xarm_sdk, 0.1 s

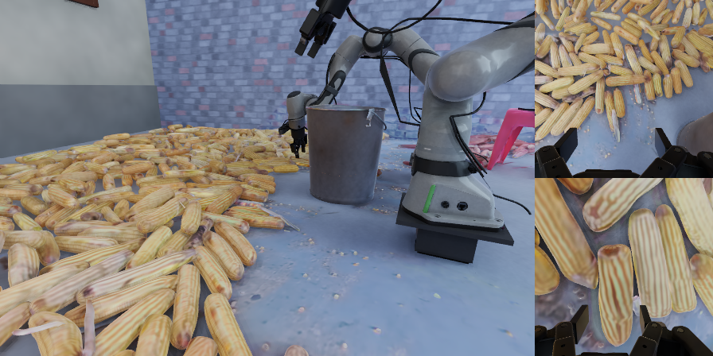R 636 -343 67, 0 -34 -94, -19 -92 33, 62. L 357 378 509, 51 0 -86, 0 -100 0, 88. Camera 55 1175 429, 44 -85 -30, -89 -46 0
right.set_servo_cartesian([635.8, -343.4, 67.1, 160.4, -3.9, -10.5])
right.set_gripper_position(594)
left.set_servo_cartesian([357.4, 378.1, 509.3, 179.9, -30.7, -0.1])
left.set_gripper_position(847)

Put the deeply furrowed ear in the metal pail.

right.set_servo_cartesian([640.4, -350.7, 37.8, 160.8, -3.7, -10.7])
right.set_gripper_position(592)
